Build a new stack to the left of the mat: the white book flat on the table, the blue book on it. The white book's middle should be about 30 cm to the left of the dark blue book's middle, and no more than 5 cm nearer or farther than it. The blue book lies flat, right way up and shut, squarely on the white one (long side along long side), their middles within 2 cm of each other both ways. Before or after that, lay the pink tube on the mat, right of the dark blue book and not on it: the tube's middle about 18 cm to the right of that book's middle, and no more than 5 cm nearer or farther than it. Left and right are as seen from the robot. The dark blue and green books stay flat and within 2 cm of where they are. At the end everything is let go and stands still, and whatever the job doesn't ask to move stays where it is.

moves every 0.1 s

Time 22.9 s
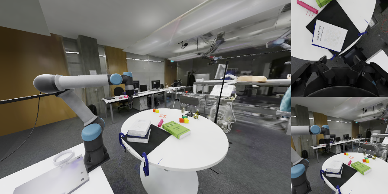C511 R463562445502600501503501400085

R501506504
R504522516500503500500
R505544532500507501500
R500566546500510502500
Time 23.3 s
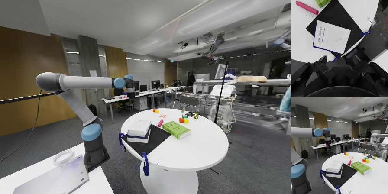C511 R465571453502600501498501400085

R490582553500512502500
R477590554499512502500
R465590549499512502500
R459580538499511502500
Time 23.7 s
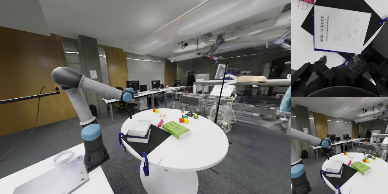C511 R457601472501600501483501402085

R460565526499509501500
R471542514499506501500
R485520505
R494506499
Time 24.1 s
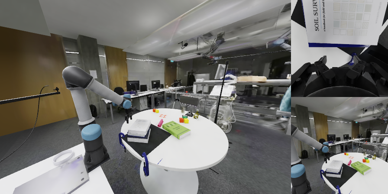C511 R449615477500600501476501403085

R497503498
R497503498
R498503498
R497502498
R498501499
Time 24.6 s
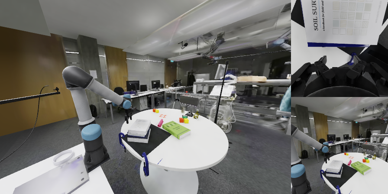C511 R448615477500600500476500403085

hold
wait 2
R500507499
R500513499
R501517499
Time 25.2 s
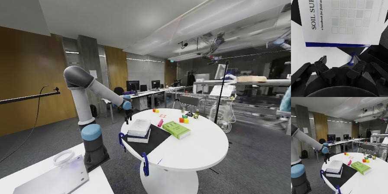C511 R448618477500600500476500403085

R502516500
R502516499
R502517499
R502512499
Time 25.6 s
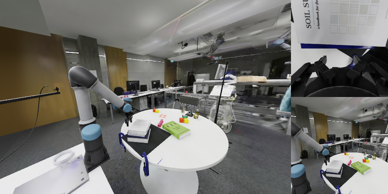C511 R448624477500600500476500403085

R502512500
R502513500
R501517500
R501517499
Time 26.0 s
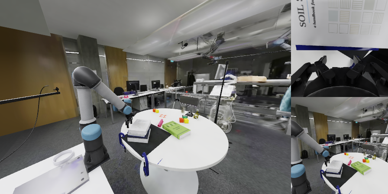C511 R448629477500600500476500403085

R501517499
R501517500
R505513499
R508510498
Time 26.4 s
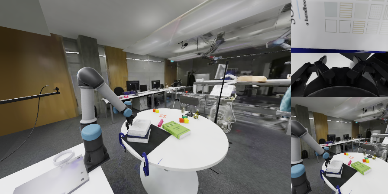C511 R449634476500600500476500403085

R510505498
R509502498
R509499498
R509498498
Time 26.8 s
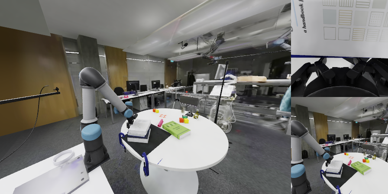C511 R451635475499600500476500403085

R511498499
R513497499
R516497498
R517496497
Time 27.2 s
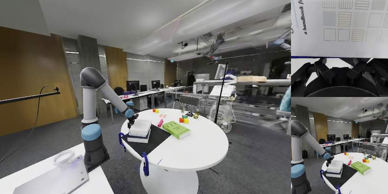C511 R454635475499600500476500403085

R519496497
R519496497
R519496498
R519496498
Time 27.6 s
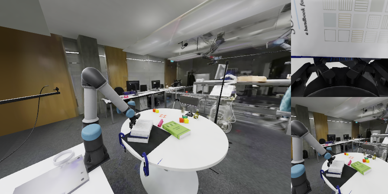C511 R459634473499600500476500403085

R519496498
R519496497
R519497497
R519497497
